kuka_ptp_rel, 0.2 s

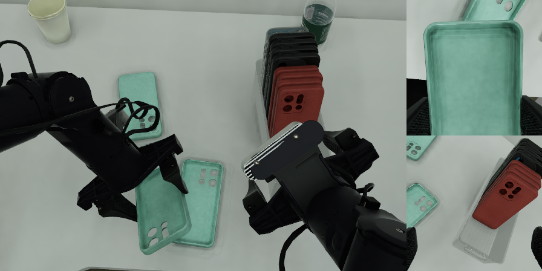R joints 55 70 -43 -48 41 43, 260 -117 219, 72 18 -67, 52 -78 35, 99. L joints -32 96 -63 -30 55 -40, 238 54 129, -11 -45 -89, 45 -82 36, 73. Camera 20 -28 691, 50 4 -86, 8 -100 0

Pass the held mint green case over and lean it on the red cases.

R: PTP_REL {A1 8.32, A2 -7.10, A3 7.04, A4 -9.84, A5 -1.54, A6 6.13}
R: GRIP(99.4)
L: PTP_REL {A1 1.19, A2 1.19, A3 -1.93, A4 -11.72, A5 2.92, A6 0.71}
L: GRIP(63.0)
